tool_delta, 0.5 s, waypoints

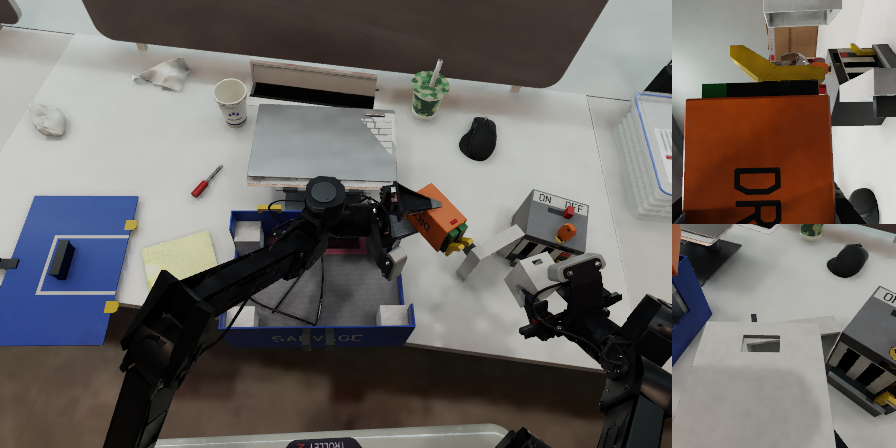R 353 672 272, -28 53 80, 94 -1 34, 51. L 180 640 384, 100 0 9, 0 100 -1, 68. Camera 850, 3 87 49, 100 -4 0

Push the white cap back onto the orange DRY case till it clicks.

R535422492528503486459 L500500500500500500459
